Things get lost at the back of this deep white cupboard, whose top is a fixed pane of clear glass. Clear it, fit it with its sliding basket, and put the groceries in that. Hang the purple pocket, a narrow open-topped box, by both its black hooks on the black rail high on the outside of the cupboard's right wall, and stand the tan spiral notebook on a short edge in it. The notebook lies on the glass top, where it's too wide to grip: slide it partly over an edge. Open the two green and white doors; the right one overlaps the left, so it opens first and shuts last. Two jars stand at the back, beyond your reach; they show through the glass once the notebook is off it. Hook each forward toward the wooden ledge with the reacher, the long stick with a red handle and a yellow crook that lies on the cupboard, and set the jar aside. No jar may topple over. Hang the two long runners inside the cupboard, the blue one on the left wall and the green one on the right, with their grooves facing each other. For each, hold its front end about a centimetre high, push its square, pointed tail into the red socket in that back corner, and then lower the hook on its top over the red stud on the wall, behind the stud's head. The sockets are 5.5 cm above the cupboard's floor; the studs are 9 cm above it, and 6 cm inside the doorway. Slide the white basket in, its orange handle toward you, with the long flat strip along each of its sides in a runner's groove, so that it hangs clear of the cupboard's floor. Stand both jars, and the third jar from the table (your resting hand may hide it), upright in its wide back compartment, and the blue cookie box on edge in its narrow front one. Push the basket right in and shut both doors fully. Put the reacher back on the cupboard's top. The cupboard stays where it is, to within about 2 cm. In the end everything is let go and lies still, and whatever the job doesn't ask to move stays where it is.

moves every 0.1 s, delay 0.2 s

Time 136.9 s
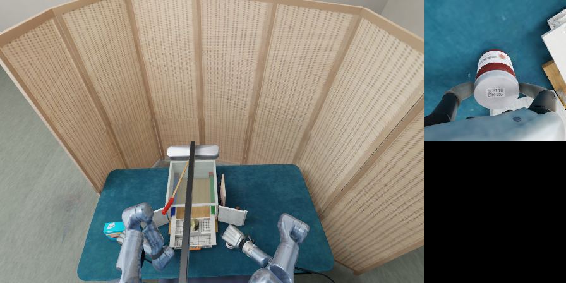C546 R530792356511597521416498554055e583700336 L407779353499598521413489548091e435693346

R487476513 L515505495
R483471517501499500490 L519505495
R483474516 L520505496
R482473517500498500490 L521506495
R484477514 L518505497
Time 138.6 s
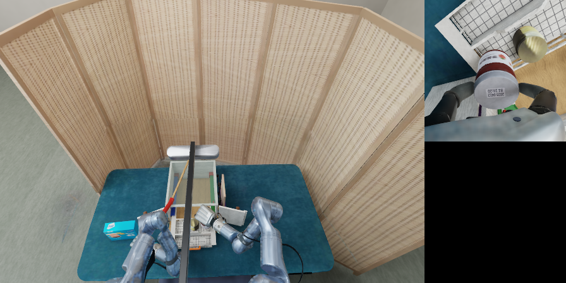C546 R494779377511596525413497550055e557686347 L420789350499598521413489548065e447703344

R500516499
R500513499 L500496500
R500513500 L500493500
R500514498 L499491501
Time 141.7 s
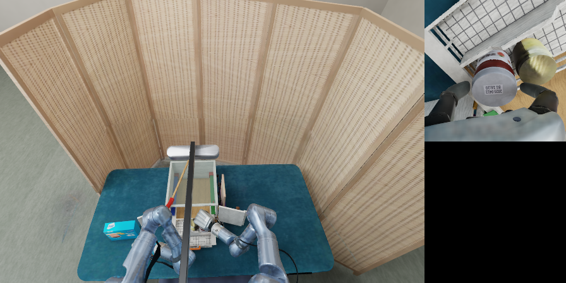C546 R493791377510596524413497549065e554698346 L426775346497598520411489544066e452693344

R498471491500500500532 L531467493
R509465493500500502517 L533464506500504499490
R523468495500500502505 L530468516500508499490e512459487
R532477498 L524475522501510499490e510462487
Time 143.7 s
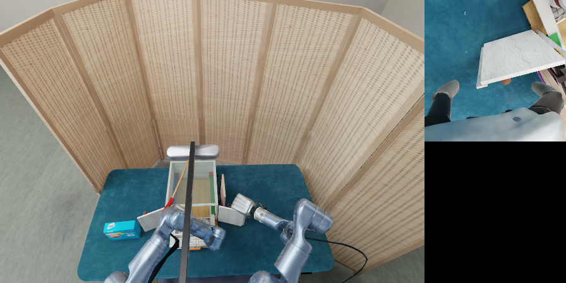C546 R540756380509597523413496550094e584658327 L463765375501597523420487558066e472681335

L499515503
L500516502
L500517501
L500509502
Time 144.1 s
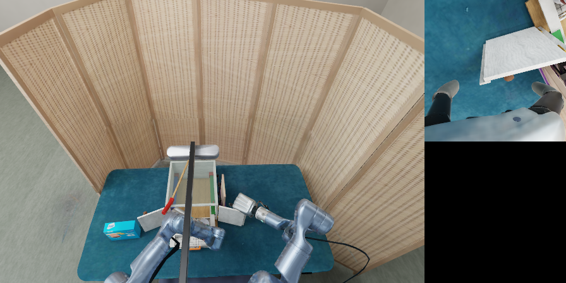C546 R541755380509597523413496550094e584657326 L462773376501597524417487554066e473688335

L501507502
L501508502
L501509501
L500508502
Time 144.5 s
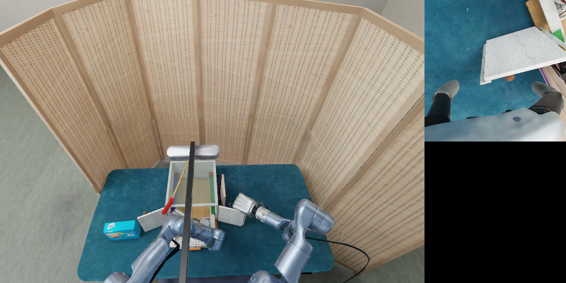C546 R541755380509597523413496550094e584657326 L462778376501597524417487554066e474693334

L500508502
L500508501
L501507501
L501504501
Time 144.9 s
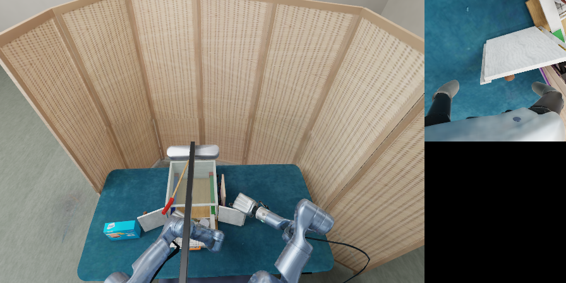C546 R541755380509597523413496550094e584657326 L462781376501597524417487554066e474695334

L501501502
hold
hold
hold
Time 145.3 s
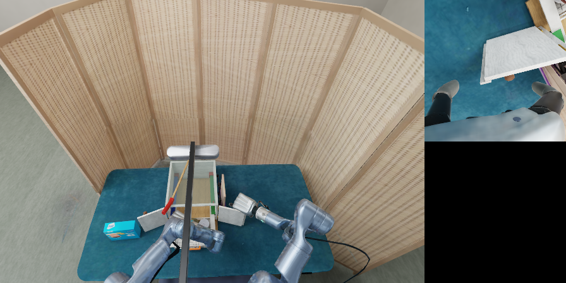C546 R541755380509597523413496550094e584657326 L462782376501597524417487554066e474697333

hold
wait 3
L500501500500500500523
L500501500500500500523
L500500499500500500519
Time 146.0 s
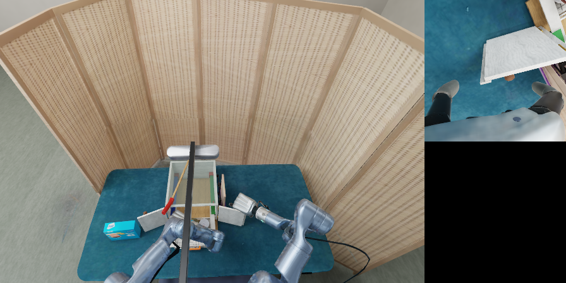C546 R541755380509597523413496550094e584657326 L462782376501597524417487554066e474697333

L500501498499500500505
L500502498
L500502498
L500502498
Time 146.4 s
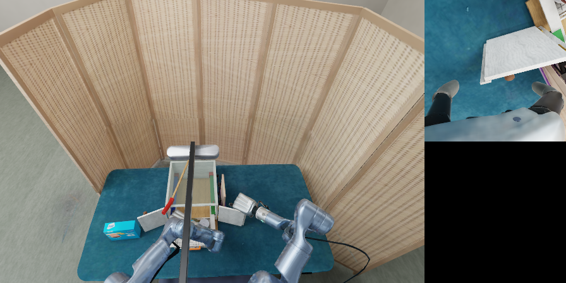C546 R541755380509597523413496550094e584657326 L462782377501597525417487554078e474696334

L501487494498500499500
L502472490497500497500
L506473487492500492500
L509484482487499488500
L510489482485499485500
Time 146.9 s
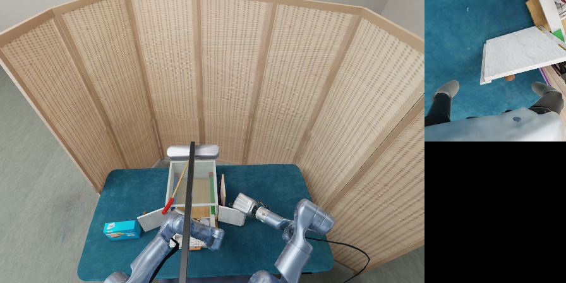C546 R541755380509597523413496550094e584657326 L462774375504597522416491554078e471688336

L511490483485499484500
L510489483486499484494
L510489483487499484494
L509489483487499484500e457486508
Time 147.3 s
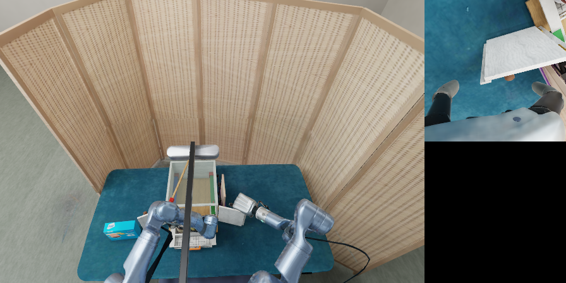C546 R541755380509597523413496550094e584657326 L465769370520598506416514552078e460676340

L509489484486499483500e456490506
L509489483486499483500
L508488485488499483500
L505488484488499483500
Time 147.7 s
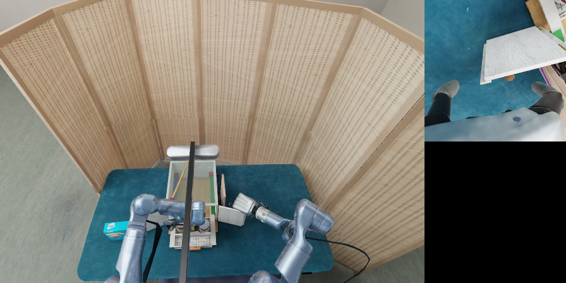C546 R541755380509597523413496550094e584657326 L468764363544589487422545544078e441668343

L502487484489499482500
L492488483492501482500
L483489482494502483500
L473493485498504489500
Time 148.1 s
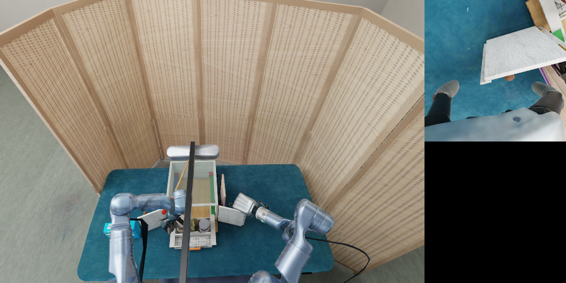C546 R541755380509597523413496550094e584657326 L469759358562575476434566535078e426665341

L470495490502505493500
L469498494506506498500
L469500498508506502500
L469501499509507503500e479495480
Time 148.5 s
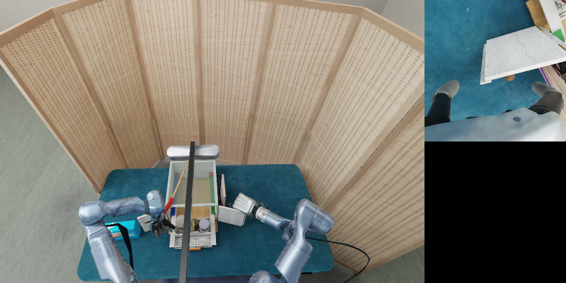C546 R541755380509597523413496550094e584657326 L456756353571564471447576539078e404661330

L468502501509507504500e480495479
L469501501509507505500
L470500503510508506500
L469500503509508506500
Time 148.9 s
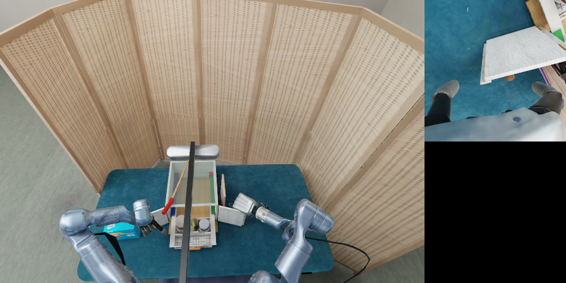C546 R541755380509597523413496550094e584657326 L441756354563573475447565554078e396658321

L470500504509508506500
L469499506509508506500
L471499506508508505500
L471499509507509504500
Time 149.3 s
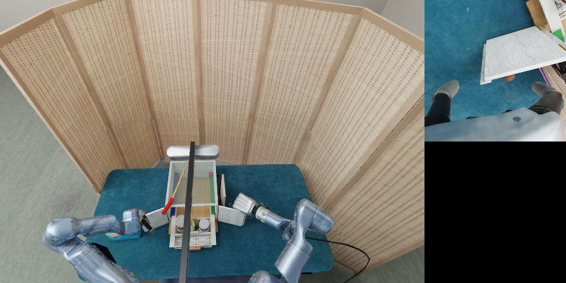C546 R541755380509597523413496550094e584657326 L427755358552583480448550569078e392654313

L471498509506510504500
L470500511506510504500
L470503512505511503500
L471509510503511503500
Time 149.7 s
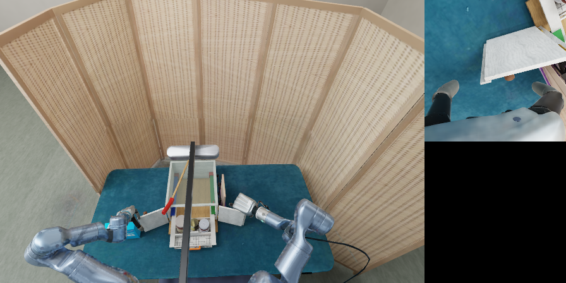C546 R541755380509597523413496550094e584657326 L414754363542589483455537581078e388652304

L471513510503511503500
L473518507503510503500
L473521505503509504500
L475524503502509505500
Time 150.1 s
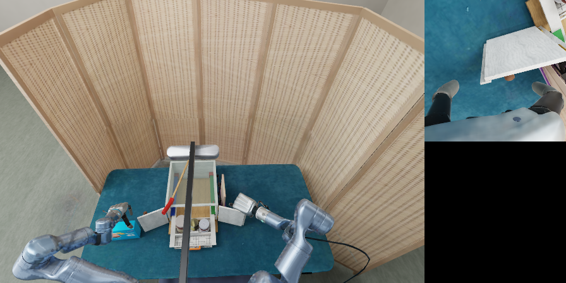C546 R541755380509597523413496550094e584657326 L403757367533593481467530590078e385653299

L477524504502509505500
L479522503502508504500
L482519502502506503500
L486515502502505502500
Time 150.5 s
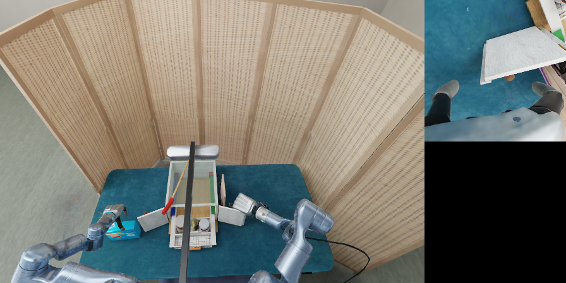C546 R541755380509597523413496550094e584657326 L390767369520596481479523595078e379664295

L494509502501503501500
L495507502501502501500
L495507502501503501500
L495508500501502501500
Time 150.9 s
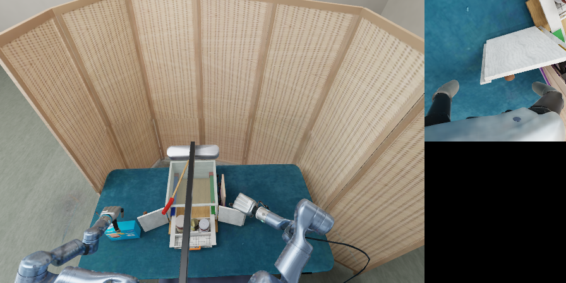C546 R541755380509597523413496550094e584657326 L384772370514597482484520597078e376671293

L496506501
L498505501501502500500
L497505502
L498506501501502500500
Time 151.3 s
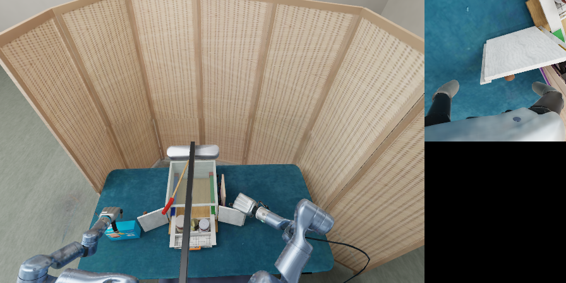C546 R541755380509597523413496550094e584657326 L381775370511598483487519597078e375675291

L497505501
L500503500500501500500
hold
L503500501
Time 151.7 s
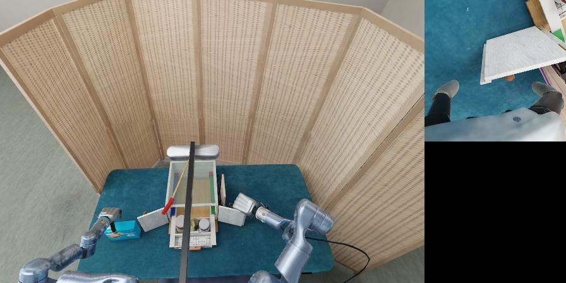C546 R541755380509597523413496550094e584657326 L379777370509598483489518598077e374678290

L503500501
L502500501
L502500500
L503500500
L503500500
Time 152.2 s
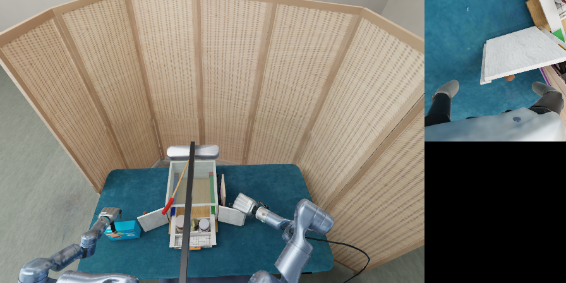C546 R541755380509597523413496550095e584657326 L379777370509598483489518598077e374678290

L503500500
L503500500
L503500500
L503500500
L502500500
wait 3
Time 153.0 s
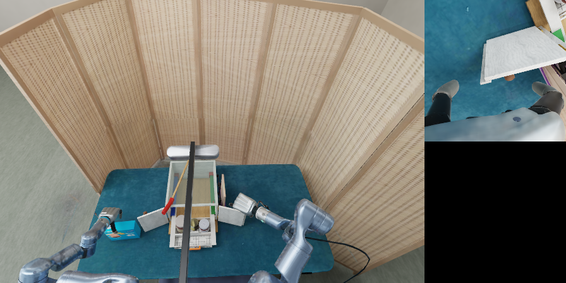C546 R541755380509597523413496550095e584657326 L379777370509598483489518598077e374678290

L501511500
L502521500
L500525500
L497523500
L497514499500499500460
L497505499500499500460
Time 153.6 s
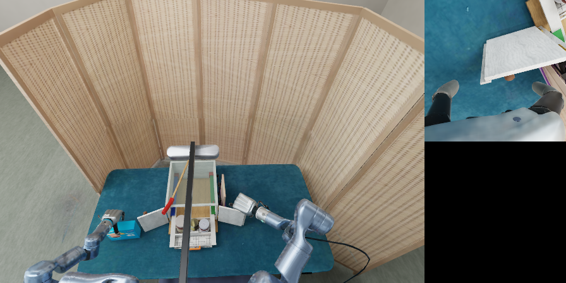C546 R541755380509597523413496550095e584657326 L381784370509598483490518598077e373685290

L498500501500500501460
L498500501500500501460
L498499500500500501460
L498499500500500500460
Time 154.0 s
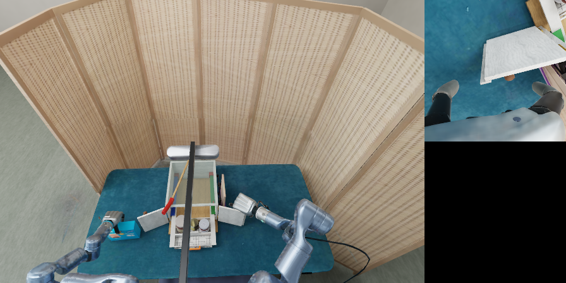C546 R541755380509597523413496550095e584657326 L380787370510598483490518598045e373688290

L498479500
L498459501
L499469503
L504490503
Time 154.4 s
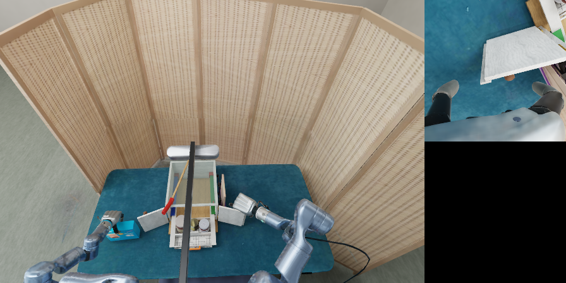C546 R541755380509597523413496550095e584657326 L380782369510598483489519598045e373684290

L503500500
hold
hold
hold
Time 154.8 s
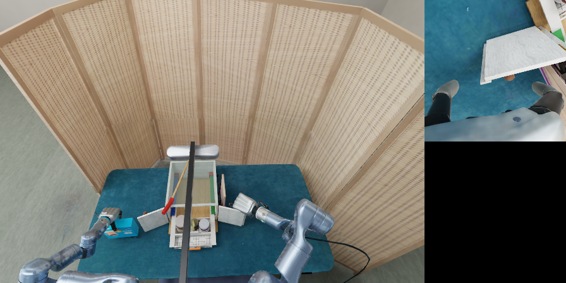C546 R541755380509597523413496550095e584657326 L380777370510598483490518598045e374677290

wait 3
L500497487497499502490
L501494473494498503490
L510491470492497503490
L519489473491496503490
L528486483491498503490
L531486488492499503490
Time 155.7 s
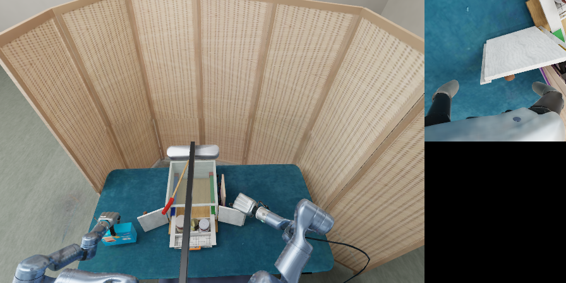C546 R541755380509597523413496550095e584657326 L382774361508597475484526595045e376669291

L531485493494499503490
L530486493494499503490
L531486495495500504490
L531486497496500504490
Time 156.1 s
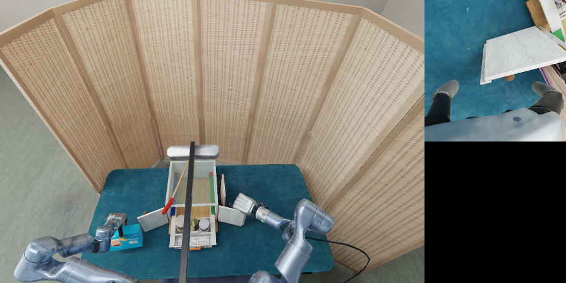C546 R541755380509597523413496550095e584657326 L395768357507593465480536591045e383659301

L531486497496500503490
L532486498496501503490e520491522
L532487498497501503490e521493523
L531488497498501503490
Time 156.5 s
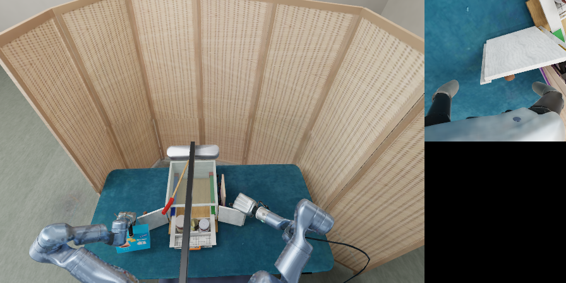C546 R541755380509597523413496550095e584657326 L408762355505591458477542588045e389656310

L531489496498502503490
L532488497499502502490
L533489497500502502490
L532490496500503502490
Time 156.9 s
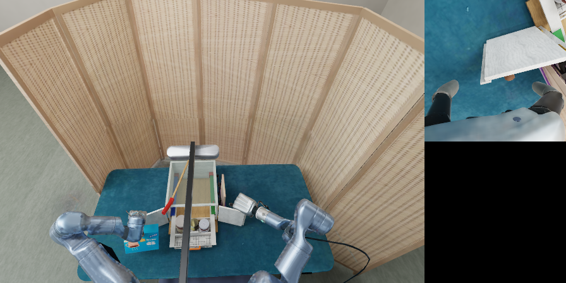C546 R541755380509597523413496550095e584657326 L421758353502589455476544586045e397654320

L533492496501503501490
L532494496502503501490
L533496496502504501490
L533497496503504501490
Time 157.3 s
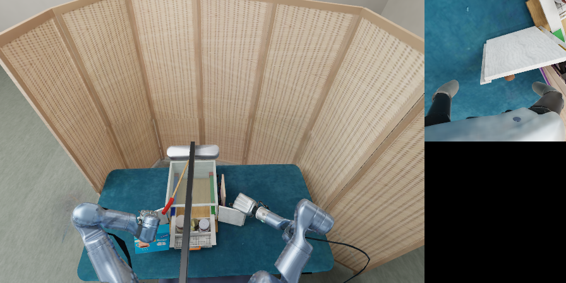C546 R541755380509597523413496550095e584657326 L433755352500589455477544587045e405654327

L534499499505504500490
L533501499505504499490
L532504502506504498490
L531506504507504497490
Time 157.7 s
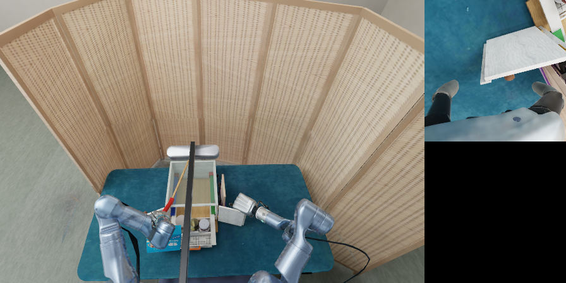C546 R541755380509597523413496550095e584657326 L449754351499592460482539590045e420657335

L530508505508504497490
L529509506508504497490
L515505504504502499490
L512505505504501499490
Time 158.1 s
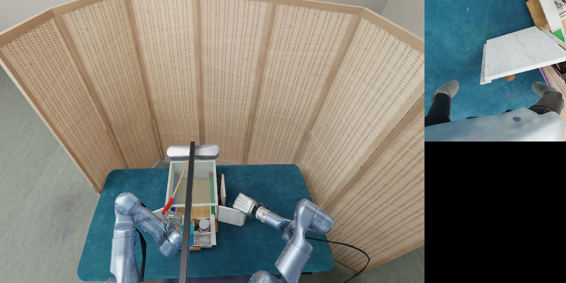C546 R541755380509597523413496550095e584657326 L462756353502595469488531594045e431661340

L515506507505501498490
L518507506505502498490
L507504504
L506503504502501500490
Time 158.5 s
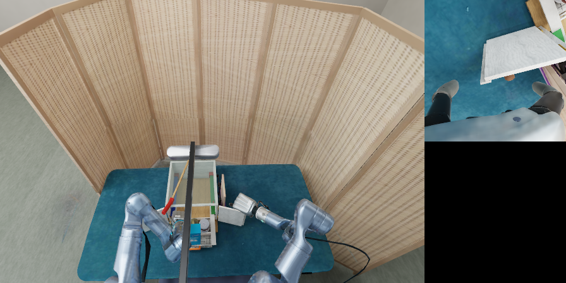C546 R541755380509597523413496550095e584657326 L471758355506597476493524597045e440665342

L507503505503500499490
L509503504503500498490
L505503504
L504502504502501500490
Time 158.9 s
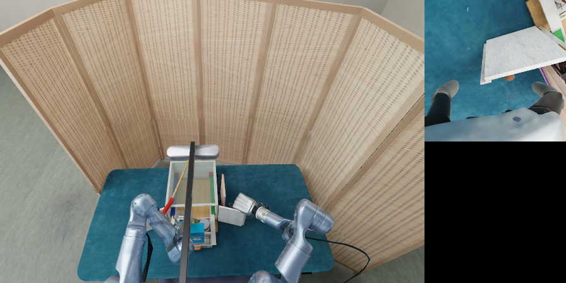C546 R541755380509597523413496550095e584657326 L475760357508598480494521598045e443668343

L505502503503501500490
L505502503e505509502
L504502503502500500490e503509502
L502501503
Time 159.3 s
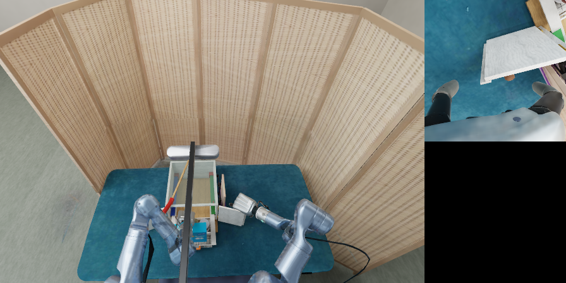C546 R541755380509597523413496550095e584657326 L478761358508598482495518598045e446669343

hold
hold
hold
hold
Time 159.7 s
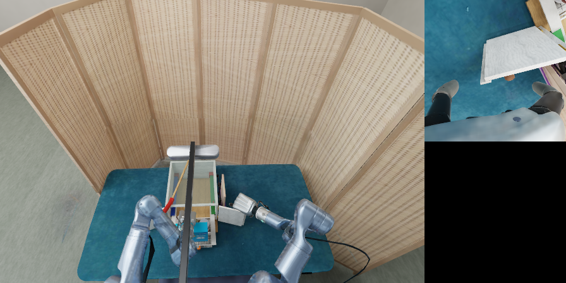C546 R541755380509597523413496550095e584657326 L479761358509598483495517598045e447671343

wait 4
L500509500
L499517500500501499490
L498523499
L497524499
L499523499
L499519500
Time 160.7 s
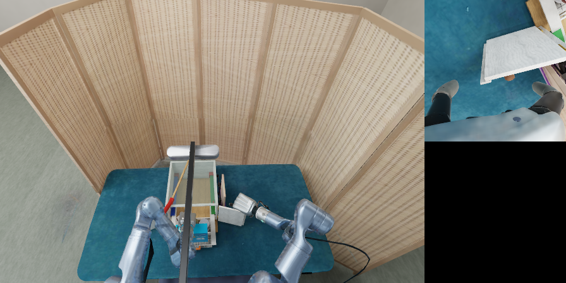C546 R541755380509597523413496550095e584657326 L479767359509598484496516599045e447676344

L499515500
L499508500
L499507499
L501508499
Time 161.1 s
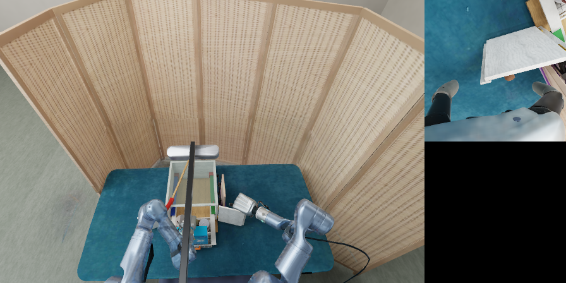C546 R541755380509597523413496550095e584657326 L478775359509598484496516599045e449683345

L500508499
L500507500
L500508500
L500508500
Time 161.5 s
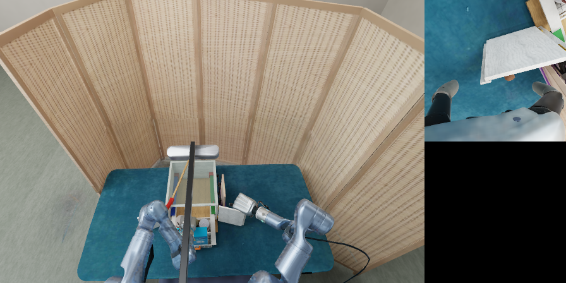C546 R541755380509597523413496550095e584657326 L478777359509598484496516599045e450685345

L500505500
L500502499
hold
hold
